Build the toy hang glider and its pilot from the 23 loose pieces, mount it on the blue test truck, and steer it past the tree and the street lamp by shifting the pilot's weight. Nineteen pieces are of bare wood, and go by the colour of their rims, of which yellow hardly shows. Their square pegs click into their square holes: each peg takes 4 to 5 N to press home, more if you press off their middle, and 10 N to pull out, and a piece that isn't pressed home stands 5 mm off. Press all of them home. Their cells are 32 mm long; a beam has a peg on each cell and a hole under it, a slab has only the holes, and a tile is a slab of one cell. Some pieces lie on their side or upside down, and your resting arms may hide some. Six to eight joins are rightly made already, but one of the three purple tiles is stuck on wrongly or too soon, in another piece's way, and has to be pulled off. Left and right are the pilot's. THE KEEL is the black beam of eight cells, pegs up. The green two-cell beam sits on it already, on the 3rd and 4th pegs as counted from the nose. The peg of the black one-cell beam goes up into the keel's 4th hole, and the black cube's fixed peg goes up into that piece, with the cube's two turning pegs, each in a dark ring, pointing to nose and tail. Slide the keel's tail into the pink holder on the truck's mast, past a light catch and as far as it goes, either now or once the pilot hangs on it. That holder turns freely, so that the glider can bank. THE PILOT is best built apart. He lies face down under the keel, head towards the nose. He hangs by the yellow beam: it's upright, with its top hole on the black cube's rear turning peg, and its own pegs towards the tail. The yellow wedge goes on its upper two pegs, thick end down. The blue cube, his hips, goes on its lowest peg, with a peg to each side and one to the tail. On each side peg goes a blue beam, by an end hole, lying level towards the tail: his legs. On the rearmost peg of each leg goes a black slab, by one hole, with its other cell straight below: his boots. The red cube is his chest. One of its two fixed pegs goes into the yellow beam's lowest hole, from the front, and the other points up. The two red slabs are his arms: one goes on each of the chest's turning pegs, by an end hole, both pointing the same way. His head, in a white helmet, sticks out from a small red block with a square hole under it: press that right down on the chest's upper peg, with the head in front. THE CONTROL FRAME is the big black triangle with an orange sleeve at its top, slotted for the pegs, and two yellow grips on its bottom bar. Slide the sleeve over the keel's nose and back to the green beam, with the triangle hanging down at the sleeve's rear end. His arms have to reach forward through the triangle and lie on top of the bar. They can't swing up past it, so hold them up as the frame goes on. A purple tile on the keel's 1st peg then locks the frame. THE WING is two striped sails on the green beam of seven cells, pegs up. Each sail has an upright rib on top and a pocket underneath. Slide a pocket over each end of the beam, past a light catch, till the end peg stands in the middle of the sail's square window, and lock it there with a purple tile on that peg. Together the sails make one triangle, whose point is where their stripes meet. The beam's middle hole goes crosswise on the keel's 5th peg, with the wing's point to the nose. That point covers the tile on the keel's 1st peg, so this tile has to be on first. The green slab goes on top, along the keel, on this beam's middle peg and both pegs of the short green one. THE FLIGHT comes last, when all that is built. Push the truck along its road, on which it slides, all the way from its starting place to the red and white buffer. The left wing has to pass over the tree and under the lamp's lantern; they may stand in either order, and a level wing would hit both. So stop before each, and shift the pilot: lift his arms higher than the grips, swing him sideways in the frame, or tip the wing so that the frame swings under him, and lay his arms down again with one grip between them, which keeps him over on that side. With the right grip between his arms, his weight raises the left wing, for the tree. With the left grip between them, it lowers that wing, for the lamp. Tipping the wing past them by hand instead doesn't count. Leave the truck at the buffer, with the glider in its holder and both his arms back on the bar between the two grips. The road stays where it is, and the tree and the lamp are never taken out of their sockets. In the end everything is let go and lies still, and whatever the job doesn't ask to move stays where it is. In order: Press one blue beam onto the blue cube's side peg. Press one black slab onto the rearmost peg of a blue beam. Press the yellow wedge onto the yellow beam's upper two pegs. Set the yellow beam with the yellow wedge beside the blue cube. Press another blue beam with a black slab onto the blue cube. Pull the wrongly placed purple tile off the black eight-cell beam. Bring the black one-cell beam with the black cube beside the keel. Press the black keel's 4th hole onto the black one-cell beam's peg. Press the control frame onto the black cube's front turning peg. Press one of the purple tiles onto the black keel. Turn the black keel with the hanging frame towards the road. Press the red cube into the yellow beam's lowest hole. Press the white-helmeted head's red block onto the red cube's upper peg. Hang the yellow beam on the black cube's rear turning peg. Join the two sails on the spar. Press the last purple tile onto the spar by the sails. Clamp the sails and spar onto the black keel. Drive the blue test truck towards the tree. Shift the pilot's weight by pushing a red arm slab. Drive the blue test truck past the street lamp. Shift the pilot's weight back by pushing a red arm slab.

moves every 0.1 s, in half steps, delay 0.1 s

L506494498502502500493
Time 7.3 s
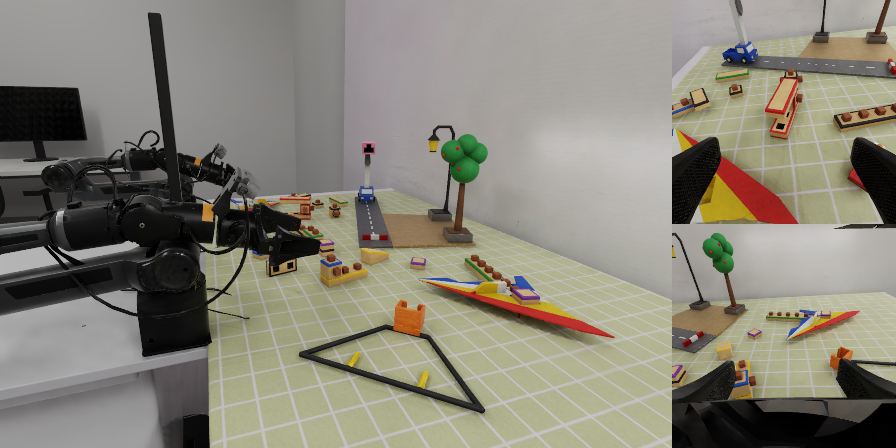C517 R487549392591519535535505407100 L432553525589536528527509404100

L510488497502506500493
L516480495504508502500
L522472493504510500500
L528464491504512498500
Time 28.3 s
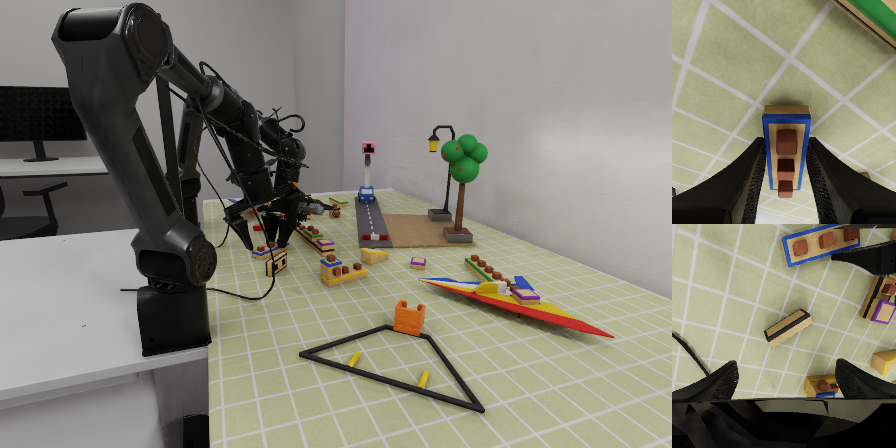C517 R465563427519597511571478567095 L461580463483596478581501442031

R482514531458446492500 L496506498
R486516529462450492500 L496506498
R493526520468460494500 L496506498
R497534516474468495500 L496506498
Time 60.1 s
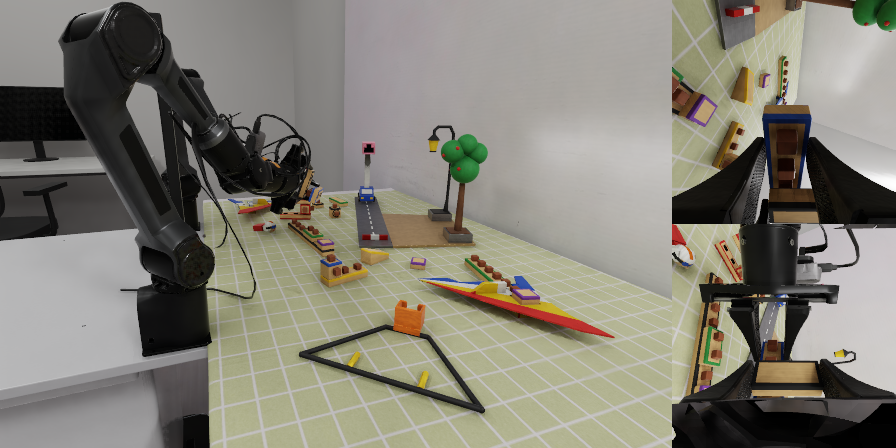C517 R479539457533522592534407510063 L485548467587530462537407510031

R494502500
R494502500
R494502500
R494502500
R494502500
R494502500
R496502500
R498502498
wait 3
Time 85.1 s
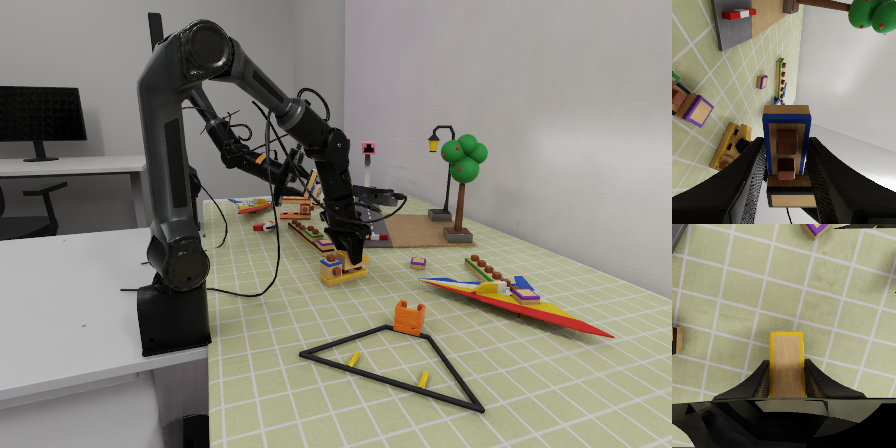C517 R506573425521597514555500417031 L485546467588530463536407510031

R496508496
R496510496
R496510496
R496508496
R496508496
R496508496
R496510496
R496508496
R496508496
R496508496
R496508496
R496508496
R496508496
R496508496
R496508498
R496500498
R494492498
R494484498
R494478496
R509478484
R521478475
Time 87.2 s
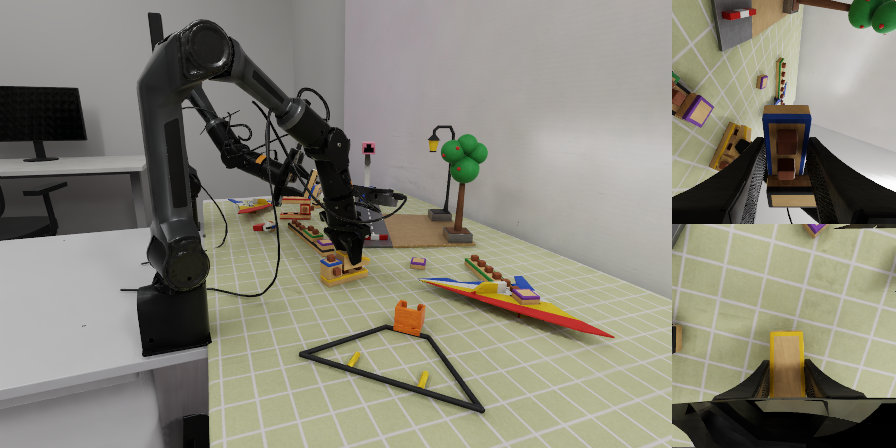C517 R505573425520597513555500417031 L485546467588530463536407510031

R530478471
R529478475
R523478487
R520478493
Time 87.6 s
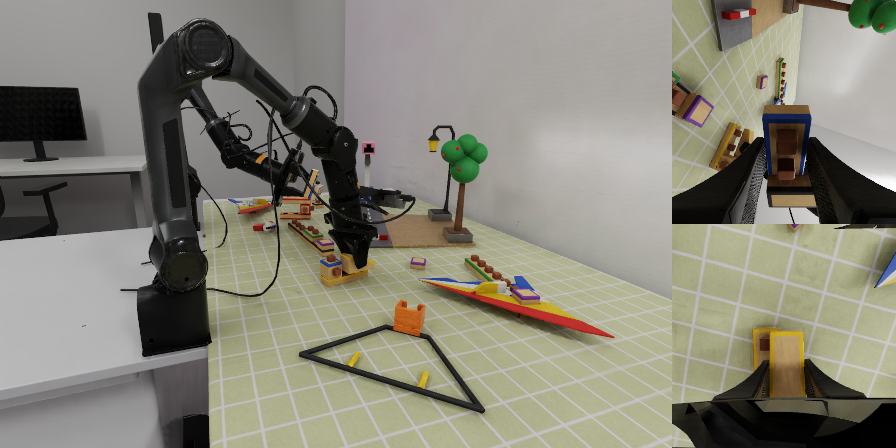C517 R508572419519598511556499417031 L485546467588530463536407510031

R520478495
R520480495
R520480495
R520480495
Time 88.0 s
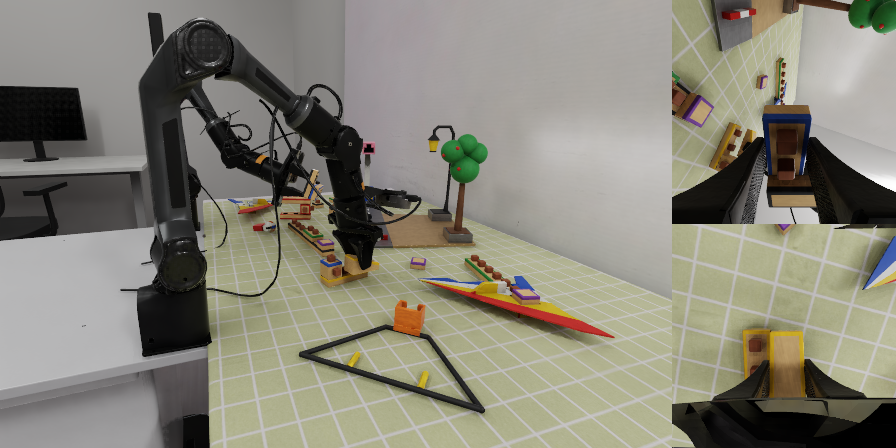C517 R510572417518598511556499417031 L485546467588530463536407510031

R520480495
R516480499
R514480503
R510480507
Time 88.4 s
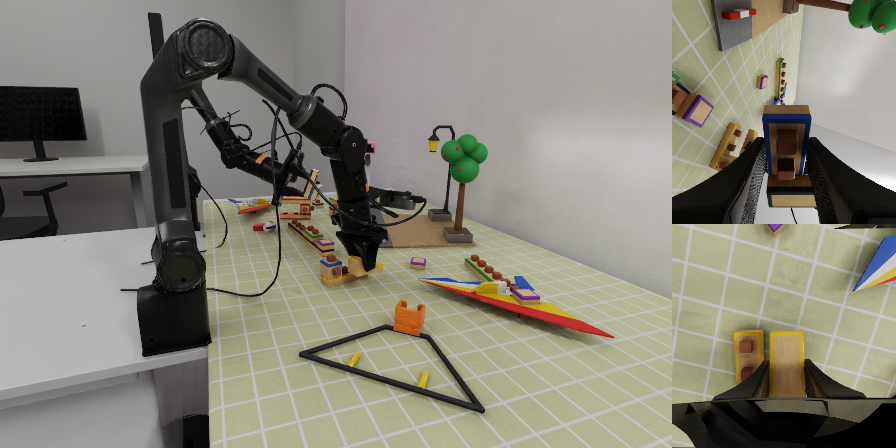C517 R511572415518598511556499417031 L485546467588530463536407510031

R510480507
R510480507
R510480507
R510480507504502496490
R510480507504502496490
R508484506
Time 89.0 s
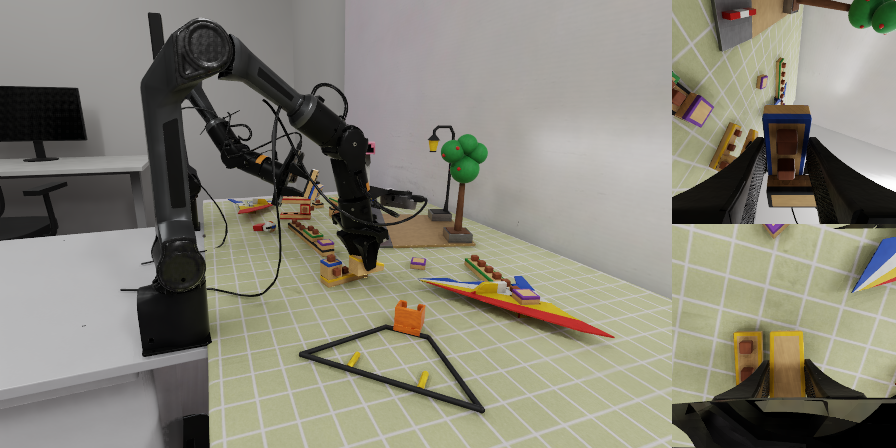C517 R512572416518598511556499417031 L485546467588530463536407510031

R506484504
R506484504
R506486504
R506484504
R506484504
R506484504
R506484504
R506484504
R506486504
R504490504
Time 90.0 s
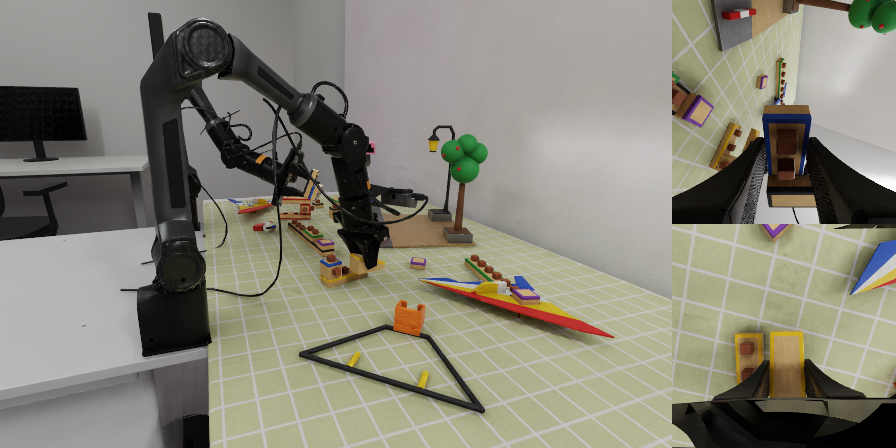C517 R512571416519597512556499417031 L485546467588530463536407510031

R502494502
R502496500
hold
R500496502
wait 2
R491496512
R483494521
R477498527
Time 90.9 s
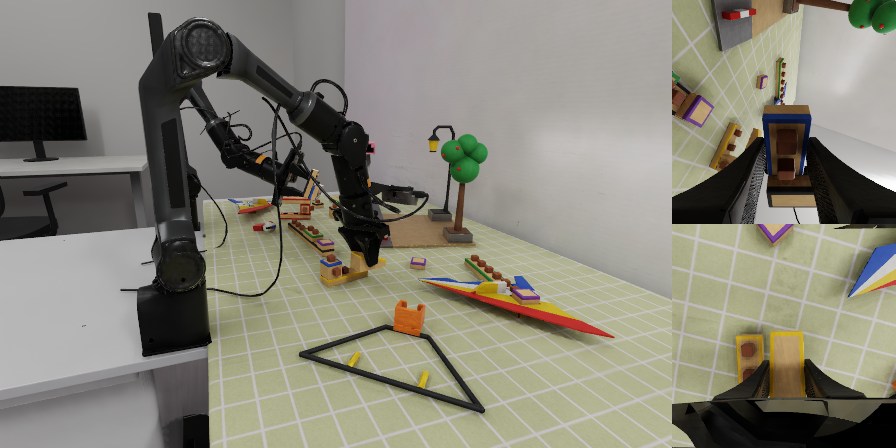C517 R512570417520597513555500417031 L485546467588530463536407510031

R473504527
R481506515
R483508511
R483508511
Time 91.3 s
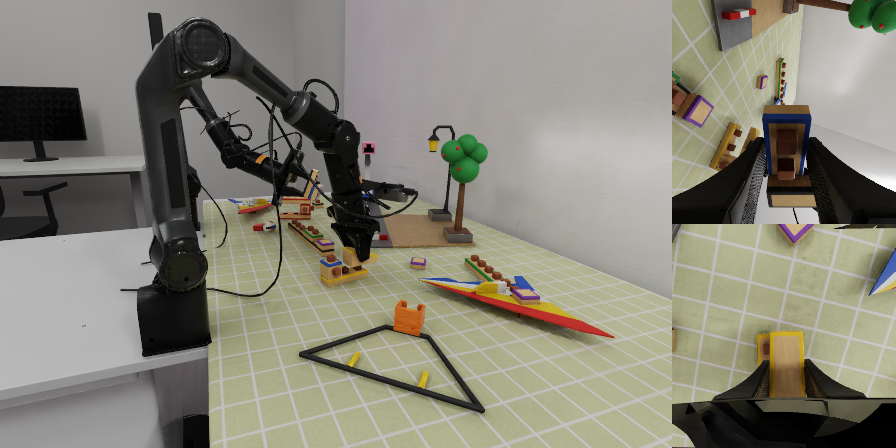C517 R509570421519597514554501416031 L485546467588530463536407510031

R486508509
R488506509
R489506509
R491504510
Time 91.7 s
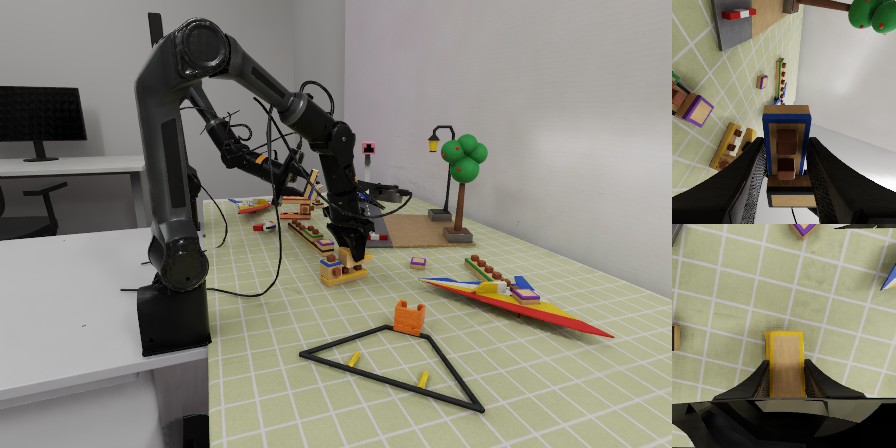C517 R506570423519597513554501416031 L485546467588530463536407510031

R492508508
R494512506
R496510504
R498508502
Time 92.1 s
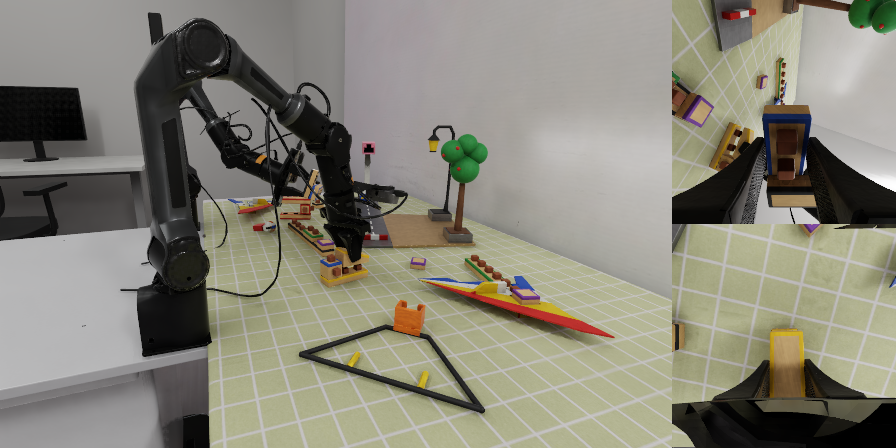C517 R505571424519597513554501416031 L485546467588530463536407510031

R500506500
R500506500
R500506500
R500506500
R500506500
R500506500
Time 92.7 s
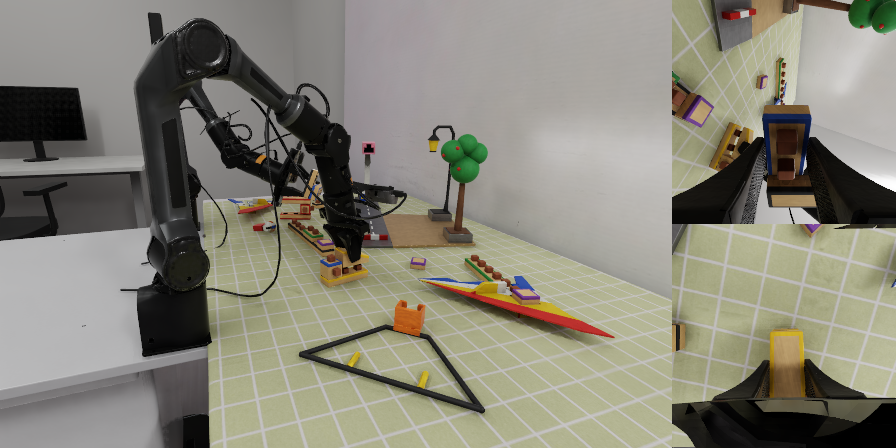C517 R505571424519597513554501416031 L485546467588530463536407510031

R500504498
hold
hold
hold
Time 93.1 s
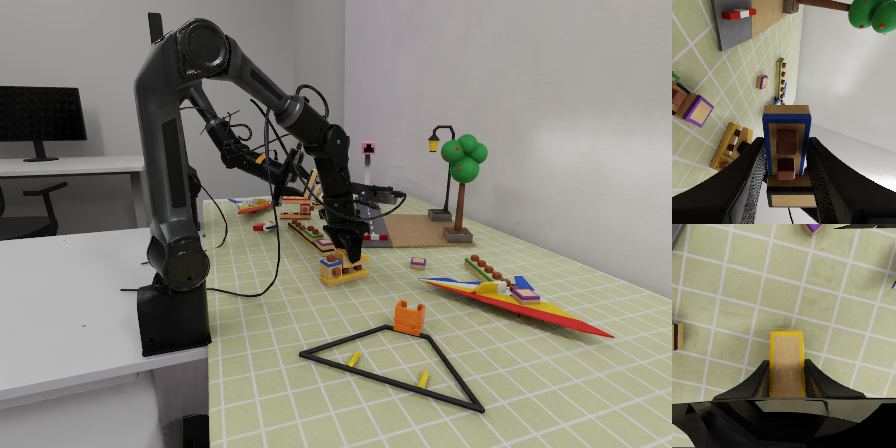C517 R505572424520597513555500416031 L485546467588530463536407510031

hold
R500502500502500502490
hold
hold
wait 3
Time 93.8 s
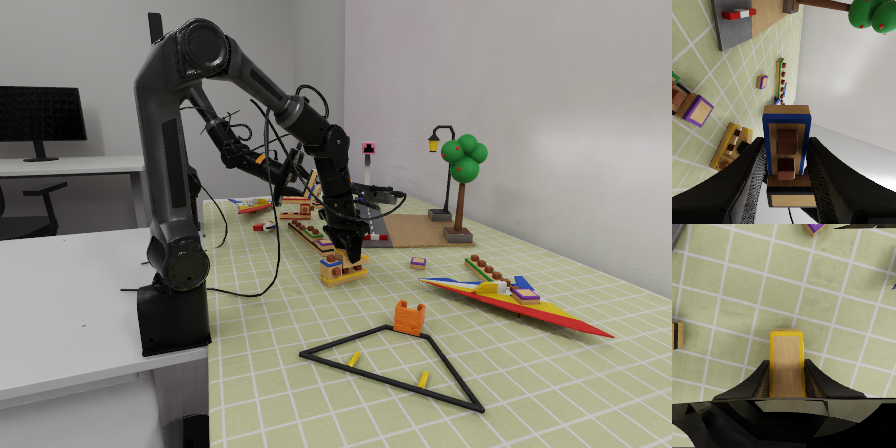C517 R505572424520597513555500417031 L485546467588530463536407510031

hold
hold
hold
R500504500
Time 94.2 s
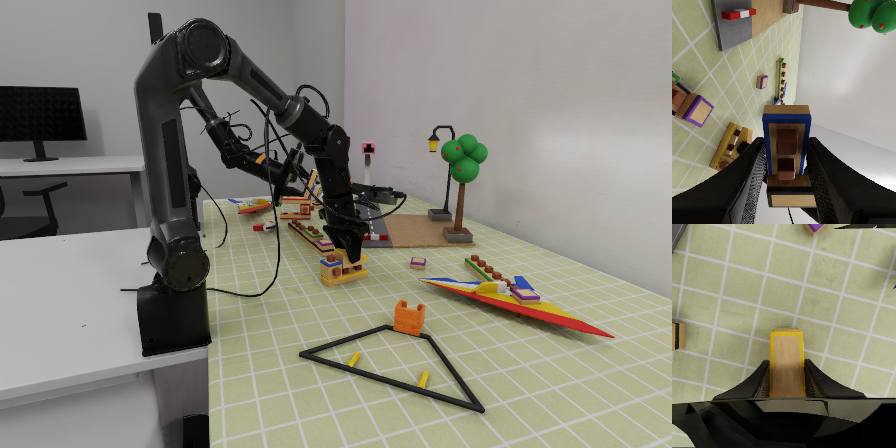C517 R505572424519597514555501417031 L485546467588530463536407510031

R500506500
R500508500
R500508500
R500508500
R500508500
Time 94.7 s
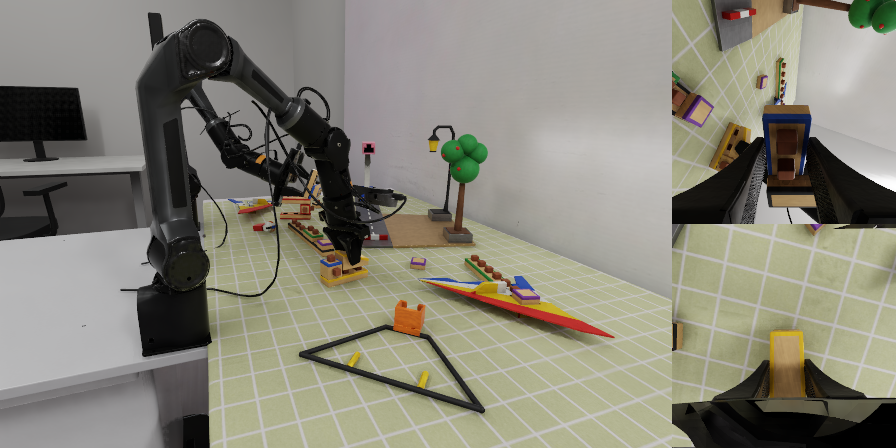C517 R505573424519597514555501417031 L485546467588530463536407510031

R500508500
R500508500
R500508500
R500508500
R500508500
R500508500
R500508500
R500508500
R500508500
R500508500
R496512498498500500490
R492518494496500502490
R490520493496500504490
R488522491494500506490
R488522491494500506490
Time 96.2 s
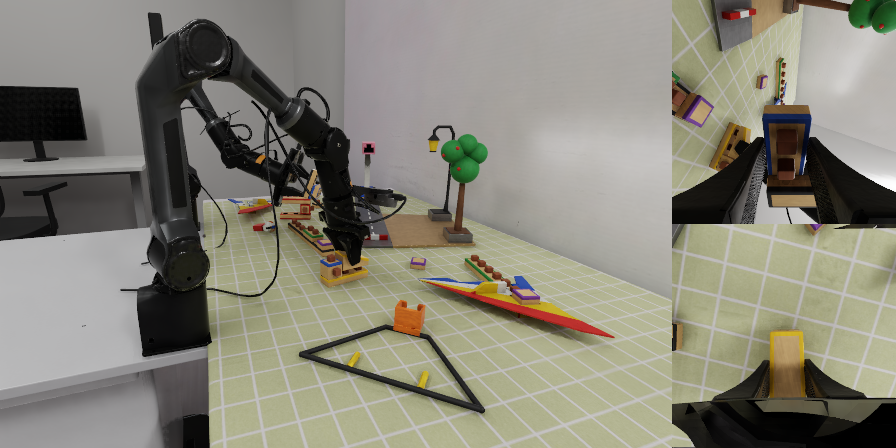C517 R505573424519597514555501416031 L485546467588530463536407510031

R488522491494500506490
R488522491494500506490
R488522491494500506490
R488522491494500506490
R488522491494500506490
R488522491494500506490
R488522491494500506490
R488522491494500506490
R488522491494500506490
R496506496496500502490
R504492500500500500490
R502486500
R500480502
R511480487
R521482475
R528484469
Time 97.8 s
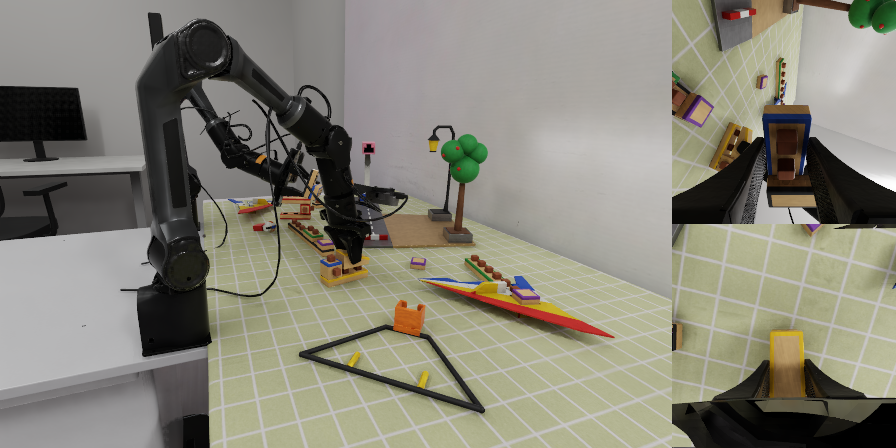C517 R506572423519597513555501416031 L485546467588530463536407510031

R525486473
R517486485
R513488489
R511490491
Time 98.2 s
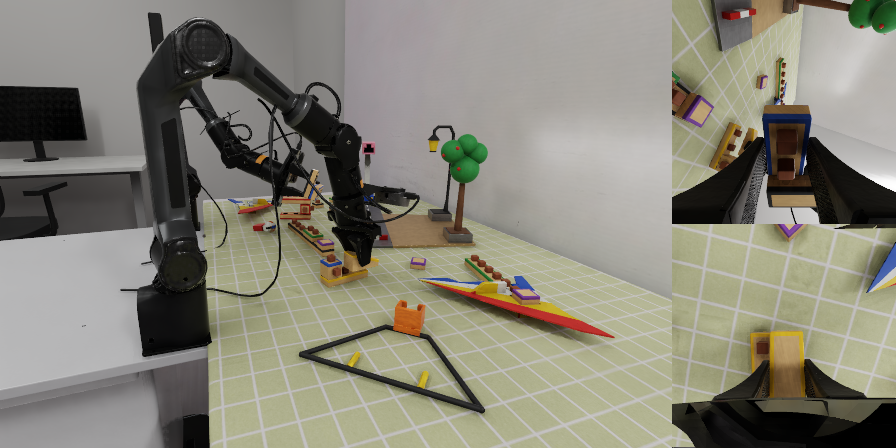C517 R510571419519597513555501416031 L485546467588530463536407510031

R511490489
R513492487
R513492487
R513492489
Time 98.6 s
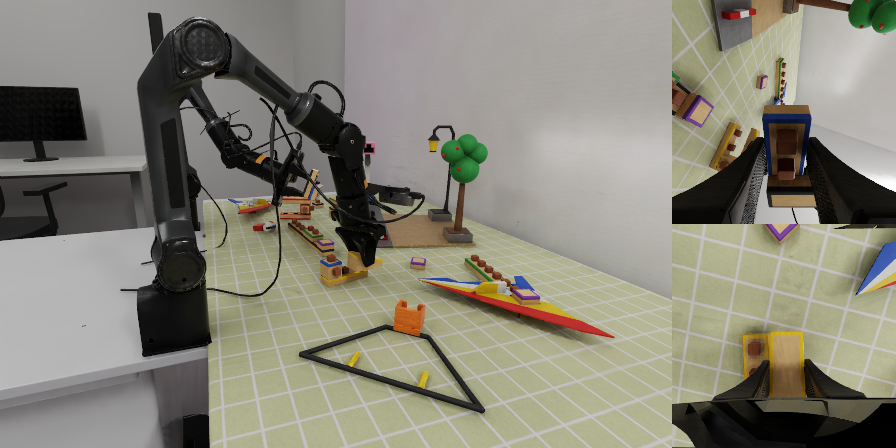C517 R511570417519597514555501416031 L485546467588530463536407510031

R506494492
R502496498
R500496500
R500496500
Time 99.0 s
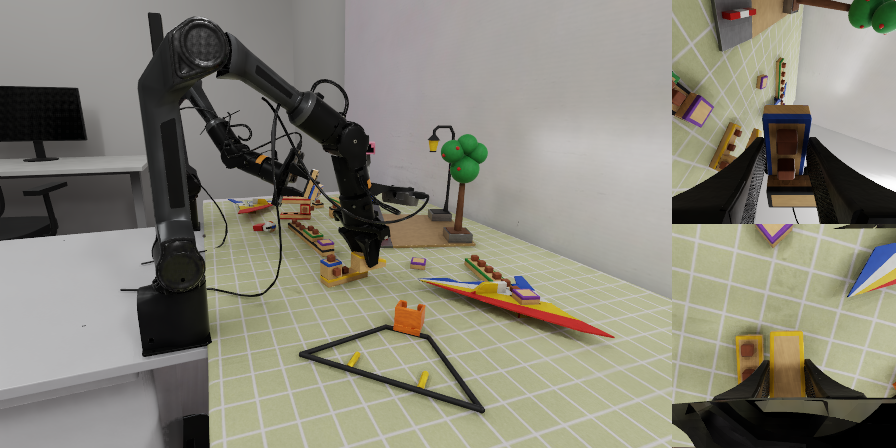C517 R513570416519597514555501416031 L485546467588530463536407510031

R500496500
R500496500
R500496500
R500496500
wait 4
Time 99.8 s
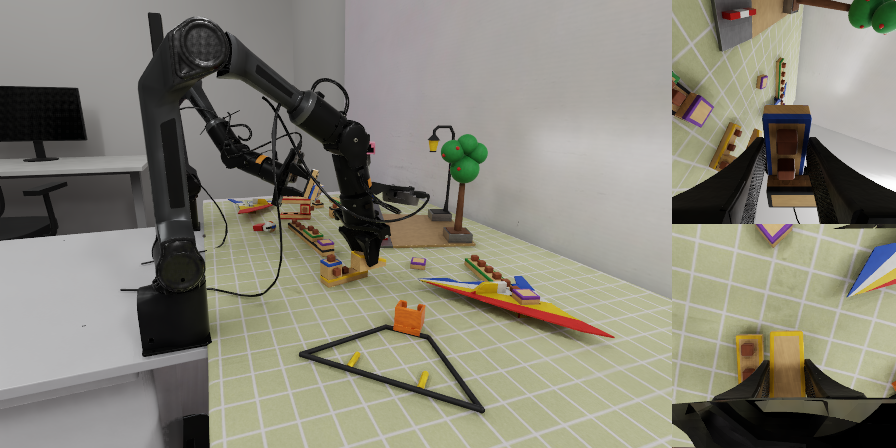C517 R513570416519597514555501417031 L485546467588530463536407510031

hold
R491498512
R483496523
R476498529
R474502529
R483502517
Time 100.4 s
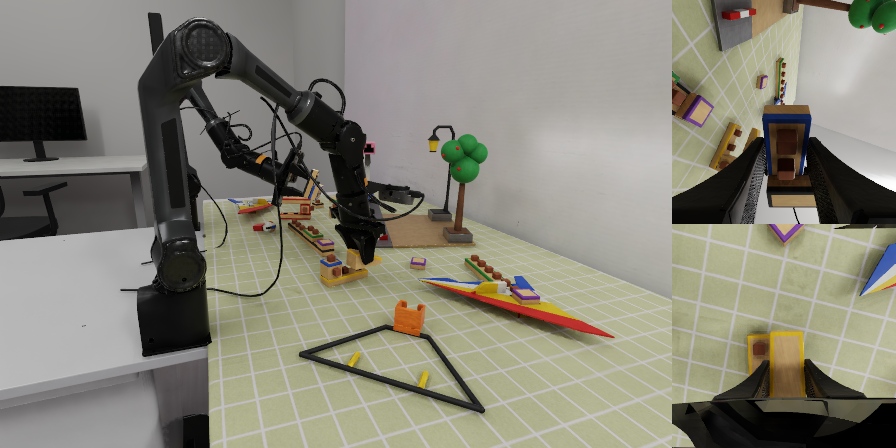C517 R510570419518597514555502416031 L485546467588530463536407510031

R483502513
R483504511
R485504511
R487502511
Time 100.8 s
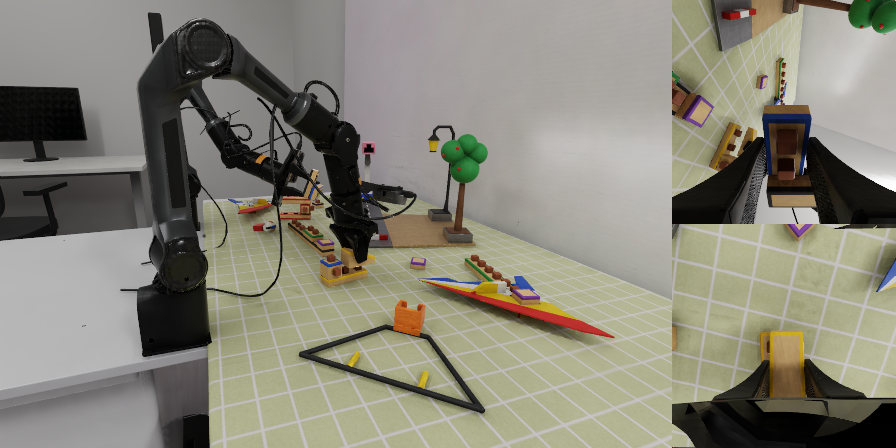C517 R508571422517598514554502416031 L485546467588530463536407510031

R489500511
R491500510
R492504508
R494508508
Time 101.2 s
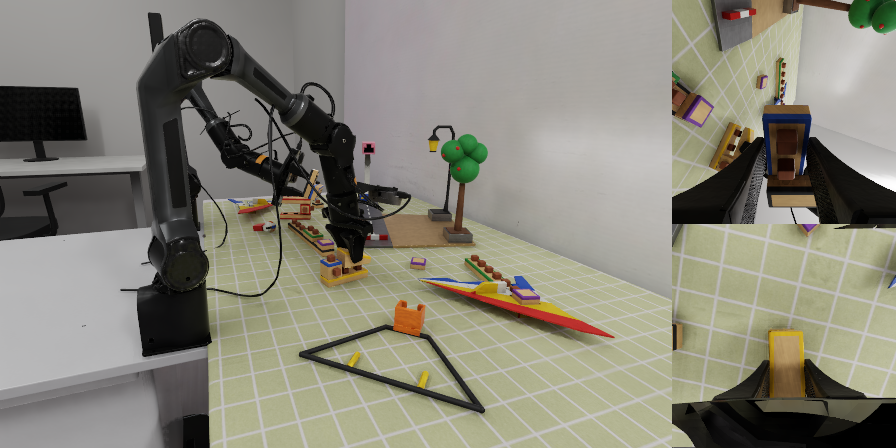C517 R506571423517598513554502416031 L485546467588530463536407510031

R496506506
R498502502
hold
hold
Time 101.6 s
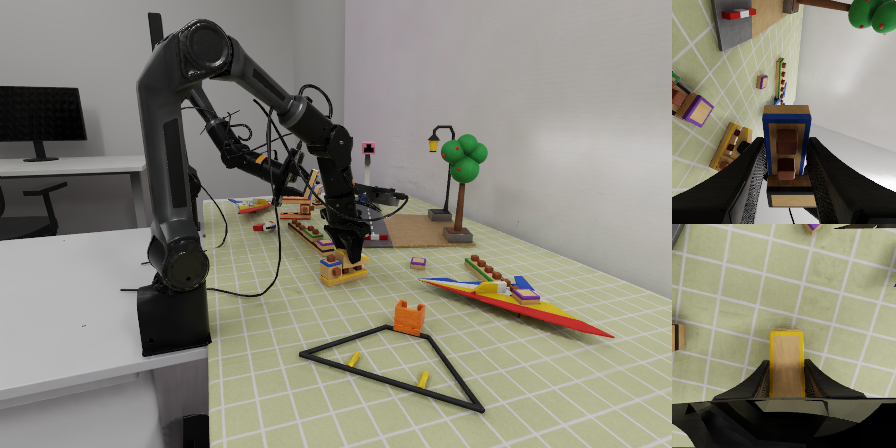C517 R505572424518598514554502416031 L485546467588530463536407510031

hold
hold
hold
hold
hold
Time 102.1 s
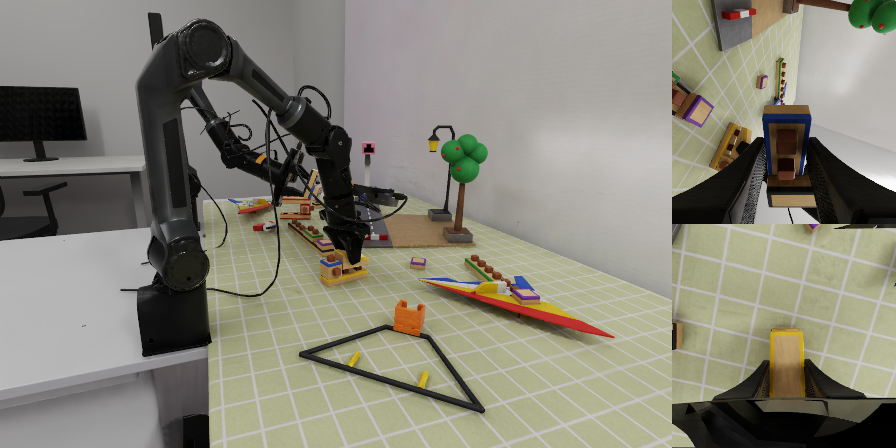C517 R505572424518597513555501416031 L485546467588530463536407510031

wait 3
R500504500
R500506502
R500508502
R500510500
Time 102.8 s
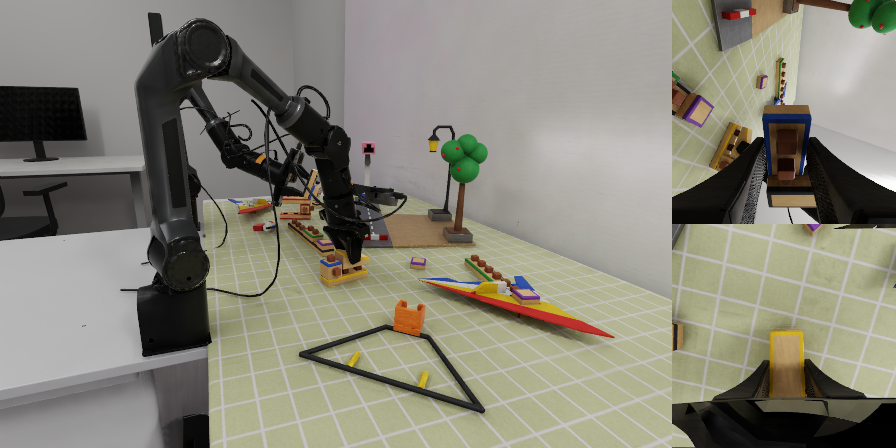C517 R505572424519597514555501416031 L485546467588530463536407510031

R500510500
R500512500
R500512498
R500514498
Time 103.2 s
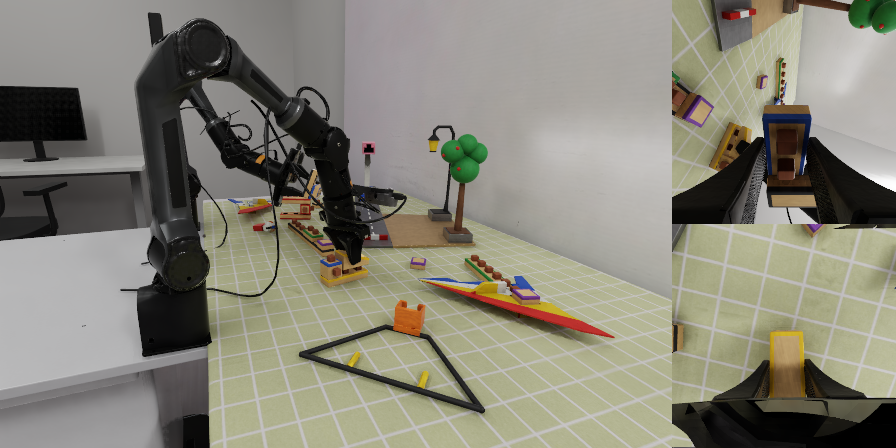C517 R505573424520597514555501416031 L485546467588530463536407510031

R498512498
R498510498
R498510498
R498510498
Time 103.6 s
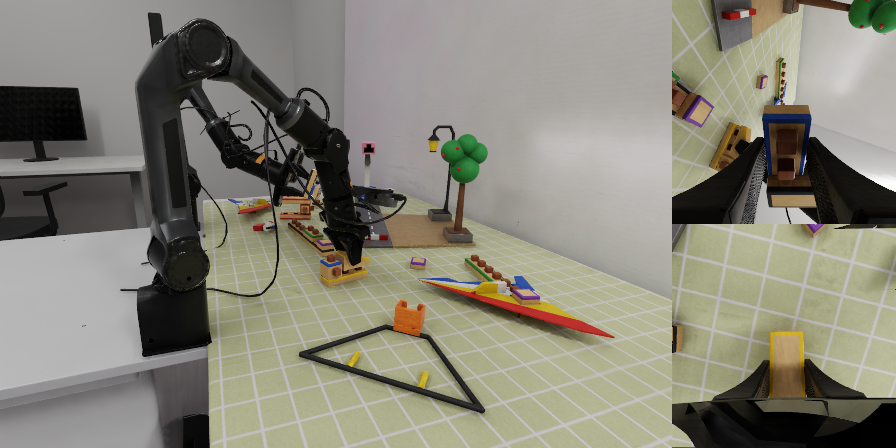C517 R505573425520597515555501416031 L485546467588530463536407510031

R498510498
R498510498
R498510498
R498510498
R498502498
R500494498
R498486498
R496480498
R509480484
R523480475
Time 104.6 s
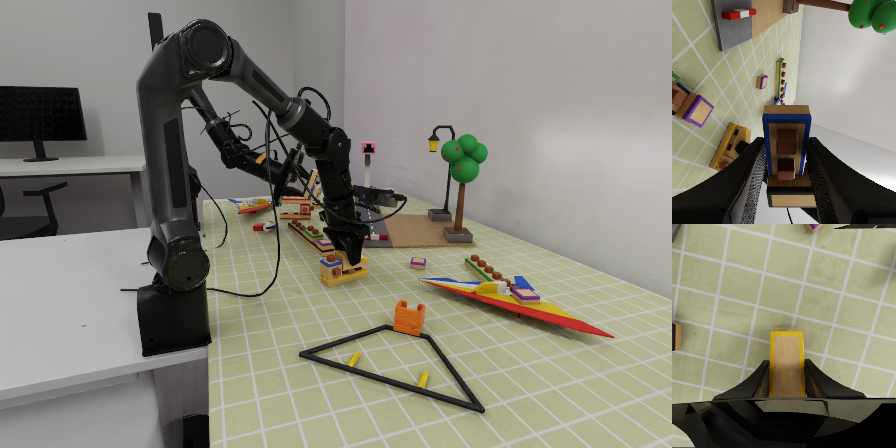C517 R505573424519597513555501416031 L485546467588530463536407510031

R530480471
R527482475
R519484487
R516484491
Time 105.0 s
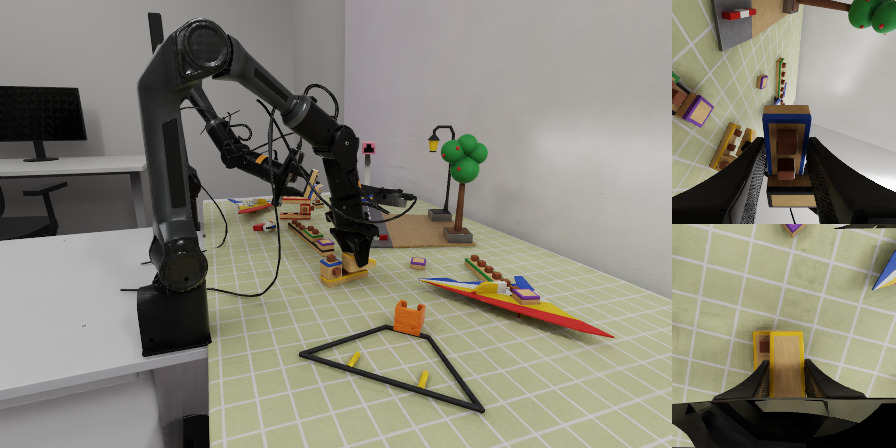C517 R509572419519597512555500417031 L485546467588530463536407510031

R514486491
R515488489
R515488489
R515488489
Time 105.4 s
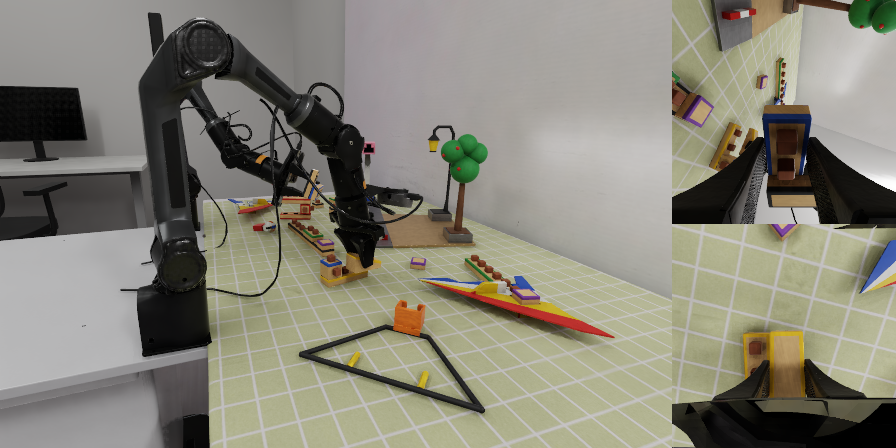C517 R511571417519597512555500417031 L485546467588530463536407510031

R512486491
R510486495
R506488498
R504488502
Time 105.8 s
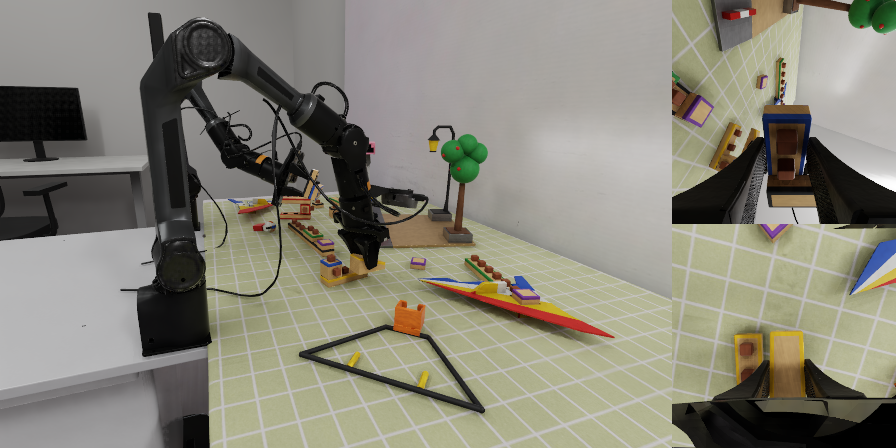C517 R512571416519597512555500417031 L485546467588530463536407510031

R502488502
R502488502
R502488502
R502488502
R502488502
R502490502
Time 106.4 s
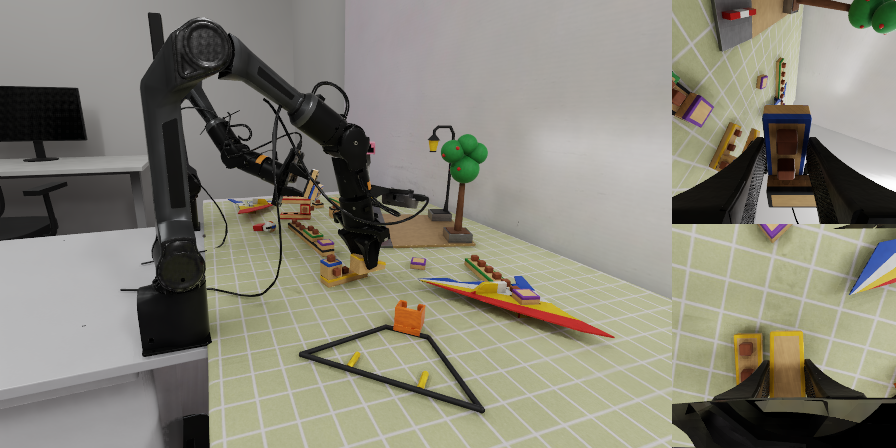C517 R512571416518597513555500417031 L485546467588530463536407510031

R504490502
R502492502
R502494502
R502494500
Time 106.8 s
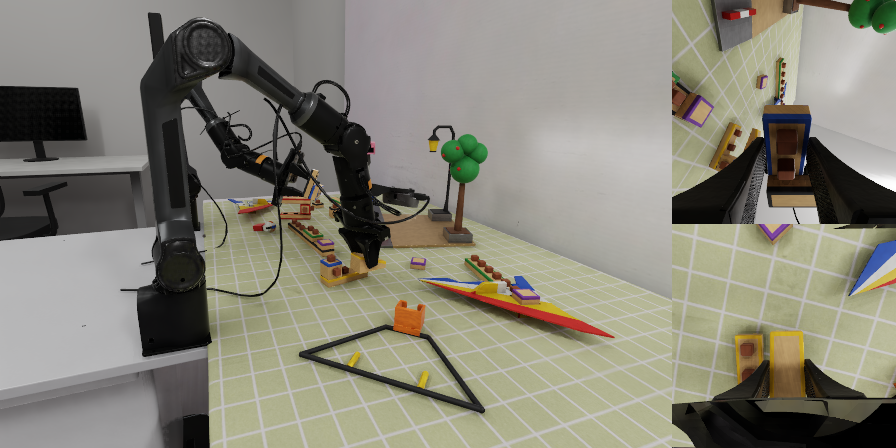C517 R513570416518597513555501417031 L485546467588530463536407510031

R502494500
R502494500
R502494502
R502494502
R500494500
R500496500
R500496500
hold
R500496500
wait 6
R491498512
R481496521
R475498527
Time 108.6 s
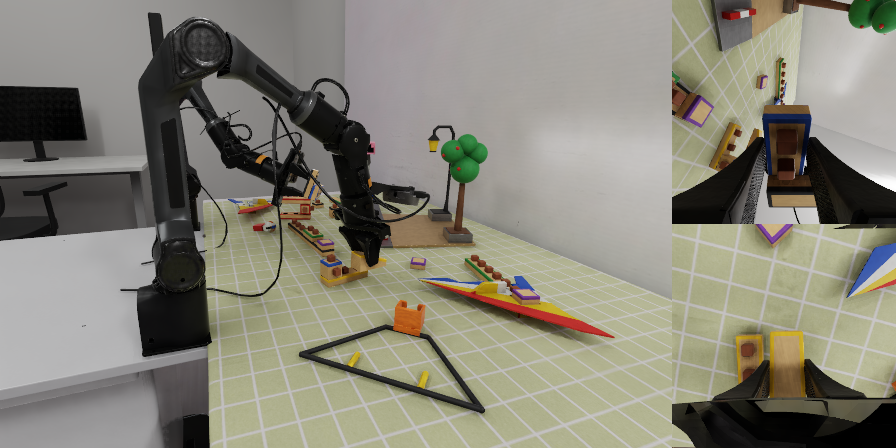C517 R512570416519597514555501416031 L485546467588530463536407510031

R472504529
R479508515
R481510511
R485508511
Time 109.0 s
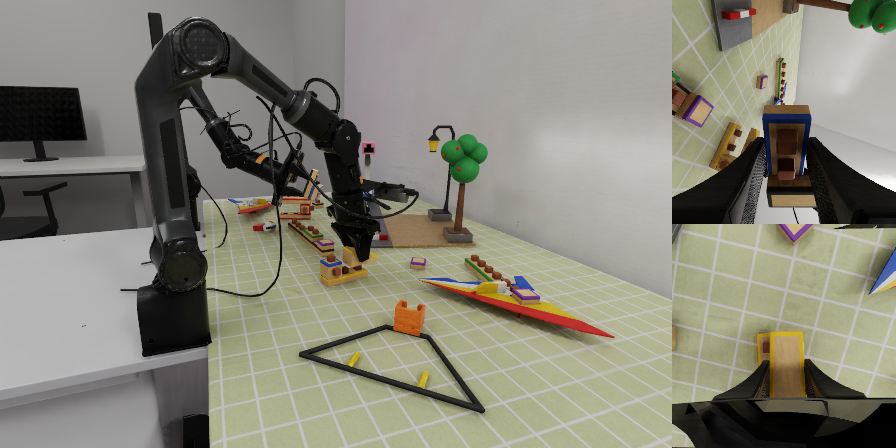C517 R509569421518597515555502416031 L485546467588530463536407510031

R487506511
R489506511
R489506511
R491506510
